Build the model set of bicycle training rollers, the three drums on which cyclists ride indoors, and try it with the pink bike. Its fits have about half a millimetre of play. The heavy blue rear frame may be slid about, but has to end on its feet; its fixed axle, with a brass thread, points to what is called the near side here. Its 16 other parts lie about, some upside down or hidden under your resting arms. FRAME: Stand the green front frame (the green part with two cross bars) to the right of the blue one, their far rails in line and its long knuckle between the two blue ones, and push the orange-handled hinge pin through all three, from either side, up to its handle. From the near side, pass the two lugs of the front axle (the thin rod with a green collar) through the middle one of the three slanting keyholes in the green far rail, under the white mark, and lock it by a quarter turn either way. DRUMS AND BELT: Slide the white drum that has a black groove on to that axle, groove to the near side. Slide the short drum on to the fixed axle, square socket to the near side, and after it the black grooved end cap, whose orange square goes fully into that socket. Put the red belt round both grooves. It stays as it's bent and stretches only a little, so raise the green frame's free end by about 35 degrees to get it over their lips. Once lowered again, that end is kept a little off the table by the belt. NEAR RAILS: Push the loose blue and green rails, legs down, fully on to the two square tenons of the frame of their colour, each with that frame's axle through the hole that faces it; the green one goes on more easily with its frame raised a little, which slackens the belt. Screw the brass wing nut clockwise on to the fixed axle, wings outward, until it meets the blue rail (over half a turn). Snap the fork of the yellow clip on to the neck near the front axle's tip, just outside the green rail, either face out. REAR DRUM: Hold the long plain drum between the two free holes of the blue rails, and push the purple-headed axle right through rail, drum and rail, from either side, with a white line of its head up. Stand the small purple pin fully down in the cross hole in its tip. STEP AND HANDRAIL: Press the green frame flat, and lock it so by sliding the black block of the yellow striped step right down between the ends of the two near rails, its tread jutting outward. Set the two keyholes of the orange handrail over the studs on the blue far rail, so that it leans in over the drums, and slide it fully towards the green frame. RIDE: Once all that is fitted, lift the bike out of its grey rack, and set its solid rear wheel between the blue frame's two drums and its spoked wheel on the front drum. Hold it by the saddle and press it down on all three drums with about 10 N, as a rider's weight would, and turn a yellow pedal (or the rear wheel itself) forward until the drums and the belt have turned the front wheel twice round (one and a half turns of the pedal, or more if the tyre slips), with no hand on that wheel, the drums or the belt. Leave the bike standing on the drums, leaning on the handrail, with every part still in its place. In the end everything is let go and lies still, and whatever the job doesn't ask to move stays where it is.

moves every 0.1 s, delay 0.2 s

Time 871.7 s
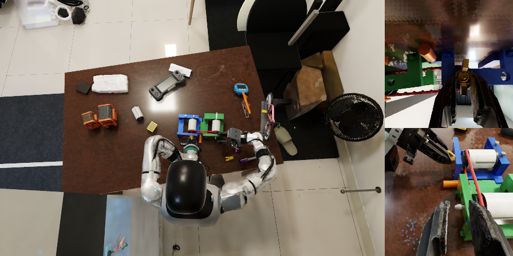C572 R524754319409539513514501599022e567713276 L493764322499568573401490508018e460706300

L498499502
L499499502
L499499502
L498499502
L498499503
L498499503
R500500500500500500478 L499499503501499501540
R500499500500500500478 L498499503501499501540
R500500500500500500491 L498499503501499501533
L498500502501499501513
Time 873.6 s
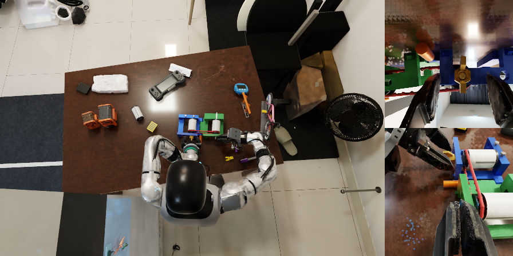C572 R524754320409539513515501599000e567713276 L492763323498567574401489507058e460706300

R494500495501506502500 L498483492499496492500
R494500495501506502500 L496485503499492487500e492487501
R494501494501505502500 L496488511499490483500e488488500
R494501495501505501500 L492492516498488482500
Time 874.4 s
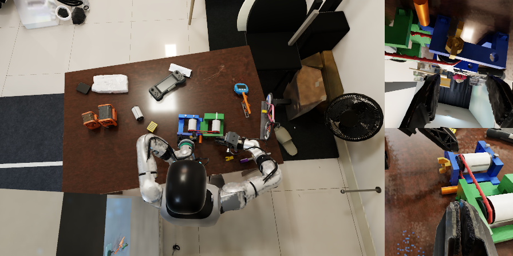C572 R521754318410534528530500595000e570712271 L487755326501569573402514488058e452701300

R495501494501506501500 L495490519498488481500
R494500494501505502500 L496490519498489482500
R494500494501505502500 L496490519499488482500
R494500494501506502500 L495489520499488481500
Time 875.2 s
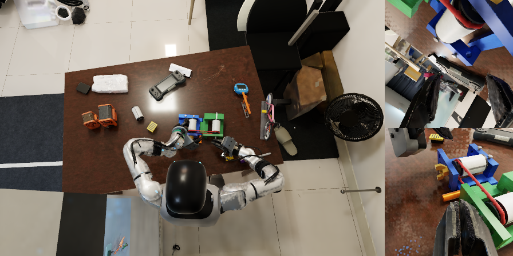C572 R517754316415529544547500589000e572712267 L481750340509570570426552458058e439705295

R493501493501505502500 L493486522500488480500
R493501493501505502500 L494486522500488480500
R494501493500505502500 L493485522500488480500
R492499492500505502500 L493485522500488481500
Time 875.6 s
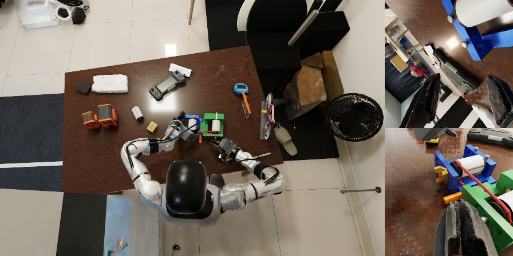C572 R516755315419528552554500584000e572712265 L479748347513569571446565447058e436707294

R491500492500505502500 L492485522500488481500
R493501493500503501500 L495488516501492487500
R494502494500502501500 L496489514501492488500
R494502494500503502500 L497489514501493488500
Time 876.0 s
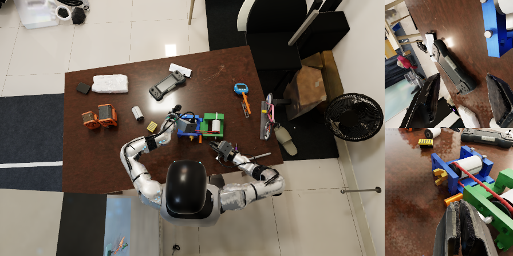C572 R514755314422526557559501580000e572713264 L476746353516568572465572440058e435708293

R494502493500503502500 L496489514500492487500
R495500493 L497491510501495491500
R495500494 L499491508501496492500
R495500494499501501500 L499492508501496492500
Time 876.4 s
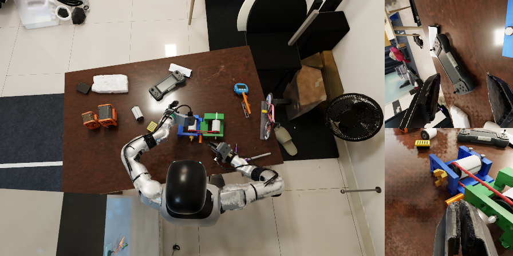C572 R513755313425524561563501577000e572714264 L474744357518567573480575436058e436709293

R495501494 L498491510501495492500
R494501493499501501500 L498492510501495492500
R495501494499501501500 L497491509501495492500
R495501494 L498492507501496493500
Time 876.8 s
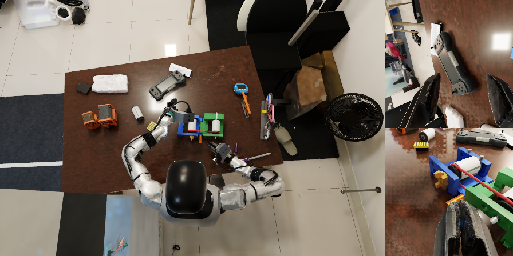C572 R513755313426524563565501576000e572715263 L474743359518566573489575435058e436710293

R496501494 L499493505501498495500
R496501494 L501494503501500497500
R496501494 L501494502
R496501494 L501494502
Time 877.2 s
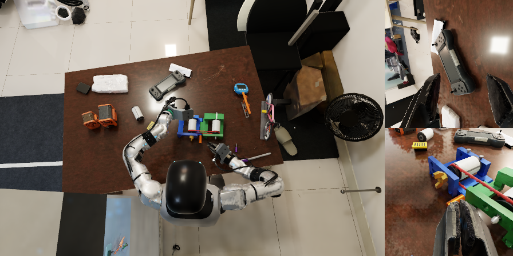C572 R512755313427524564566501575000e572715263 L473742361519565573494575435058e436710293

R496501495 L500494502
R496501495 L500494502
R496501495 L501494502
R497501495 L500494502
R497501495 L500494502
R497500495 L501494502
R497500496 L500494502
R497500496 L501494502
R499501496 L501494501
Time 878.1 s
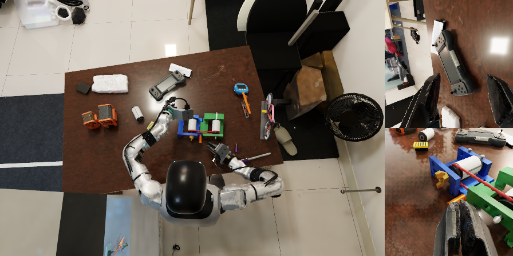C572 R512755312427524564566502575000e572715263 L473742361519565573494575434058e436710293

R498501497 L500494502
R498501497 L501494502
R498501497 L501494502
R499501497 L501494502
R499501497 L501494501
R499501497 L501494501
R499501497 L501494501
R499501497 L501494502
R499500497 L501494502
R499500497 L500496501
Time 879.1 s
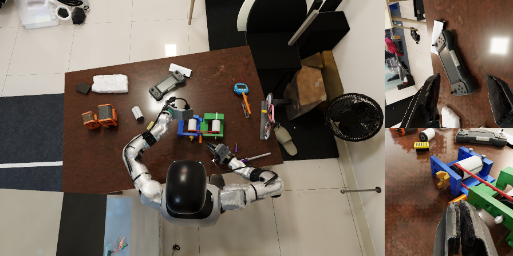C572 R512755312427524564566502575000e572715263 L473742361520565573494576435058e436710293

R499500498 L501496501
R499500498 L501496501
R499500498 L501497501
R499500498 L501497501
R499500498 L501496501
R499500498 L501496501
R499500498 L501497501
R499500498 L501496501
R499500498 L501496501
R497500497500502501500 L498494508500495493500
R495500497501505501500 L494491515500491486500
R494500497501507502500 L491489520500488482500
R493500497500507501500 L489488520500487482500
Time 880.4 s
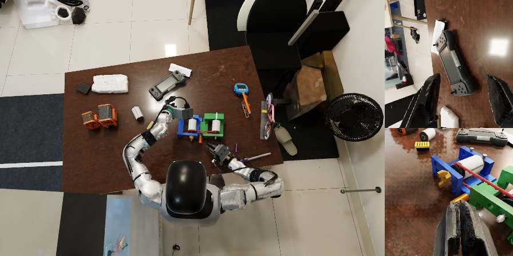C572 R511756311427524565567502574000e572716263 L473741362520565574499575434058e437711293

R494500498500506501500 L489489519500487482500
R493500498500506501500 L488490518499486482500
R493501498500507500500 L488491516500486482500
R493501498500507500500 L487493513500485483500
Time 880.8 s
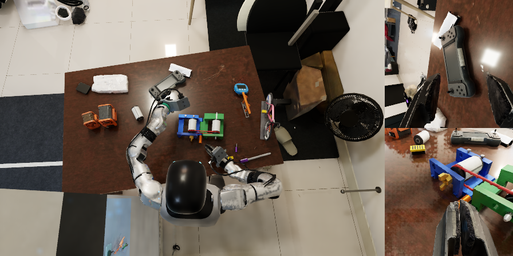C572 R509756311432522570573503569000e571718262 L469739369521562576525572435058e440712294

R493501498499506500500 L485494510500485484500
R492501498499506500500 L484497507499484485500
R492501498499507500500 L483500504499483485500
R491501498499507500500 L483502502498483486500
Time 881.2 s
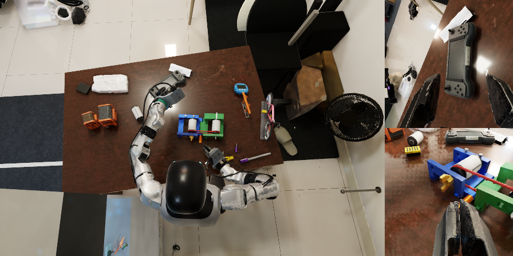C572 R507756310439522576579504561000e569721261 L464738373517559579552563442058e442713295

R492501498499506499500 L481504499498483486500
R491501498499506499500 L481505497498483487500
R491501499498506499500 L481506494498482488500
R490501499498506499500 L483505492499482489500
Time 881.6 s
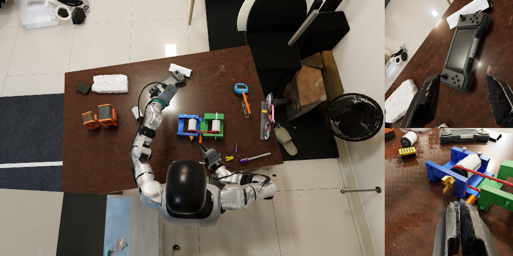C572 R504756310445523580583505555000e567724261 L458740373510560580570552452058e442715295

R491501500497506498500 L482506491499482489500
R491501501497506498500 L481507490499483490500
R490501502497505498500 L480507491498482490500
R490501503496505498500 L481507491498482490500
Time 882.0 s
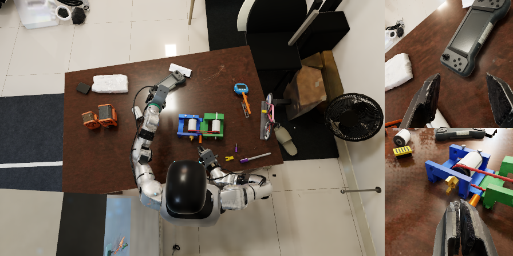C572 R501757310453527584588505548000e564728262 L449745369498562578587539471058e442719293

R490500504496505497500 L481507490498482490500
R490500504496505497500 L479509489498482490500
R490501504496504497500 L479508490499482490500
R491501504496504497500 L480507491499482490500
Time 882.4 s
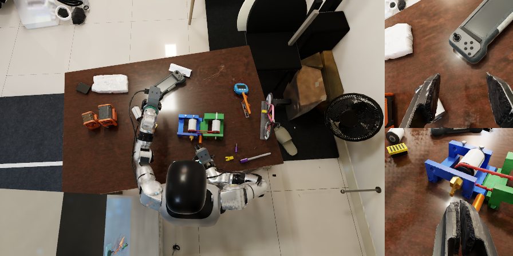C572 R497758311459532585591504542000e560731264 L442749366488567573596528490058e443722292

R490500504495504497500 L480508490498482490500e499503498
R490500504495504497500 L479509490498482491500e498502498
R490500505496504497500 L481510490498483490500
R490500505496504497500 L480510490498483491500
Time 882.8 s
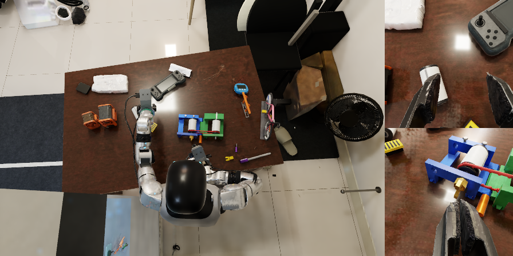C572 R495759312464537585593503538000e556734266 L435753362481570568598518510058e444724291

R492501505496504497500 L482509491498484491500
R493501504496503497500 L484508493499486493500
R494501504497502498500 L488505495499489494500
R495499503 L493499499501493497500
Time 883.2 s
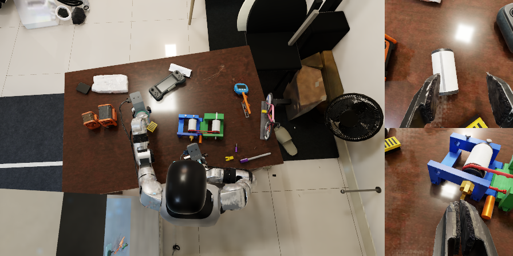C572 R491759314470544585595502532000e551736269 L427758358475577559594507532058e443724291

R496499503499501499500 L495499500501495498500
R496498502499501499500 L495498501501495499500
R495498502 L494499500501495498500
R495498502499501499500 L494498500501495498500
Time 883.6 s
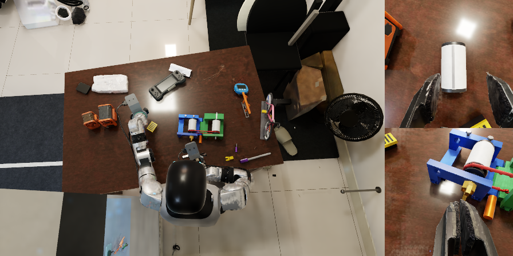C572 R490760314472546584595501531000e549736270 L424760356473579555591503541058e444724291

R495498503 L495497501501496498500
R495498503499501499500 L494497501501495499500
R496498502 L495496502502497500500
R496498501 L497495503
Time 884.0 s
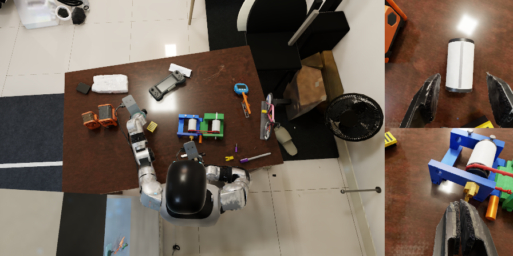C572 R490760315474548584596500529000e547737271 L422762355473581552588500547058e443724291

R498498501 L500494504
R497497501 L499494503
R497497501 L499494503
R497497501 L500494503
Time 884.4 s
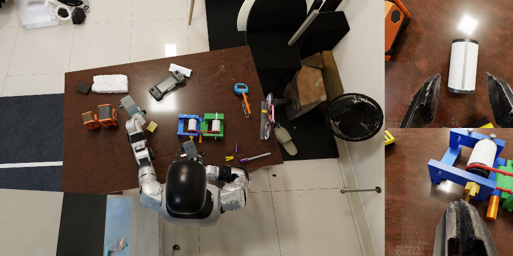C572 R489760315475548584596500529000e546737271 L422762355472581552587499549058e443724291

R497497501 L500494503
R498497501 L499495503
R497497501 L500495503
R497497501 L500495503
R498497501 L500495503
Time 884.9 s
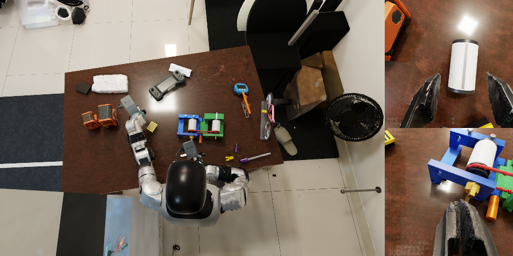C572 R489760315475548584596500529000e546737271 L422761355472581552587499549058e443724291

R497497501 L500495503
R497497501 L500495503
R498497501 L500495503
R498497501 L500495503
R497497501 L500495503
R497497501 L500496503
R497497501 L500497502
R498497501 L499498501
R498497501 L500498501
R497497501 L500498501
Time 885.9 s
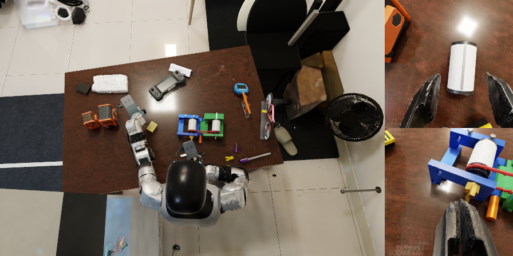C572 R489760315475548584596500529000e546737271 L422760355472580553588499548058e443724291

R497497501
R498497501
R497497501
R497497501
R498497501
R498497501
R497497501
R497497501
R498497505
R498498509
R498498511
R498499512
R499498512
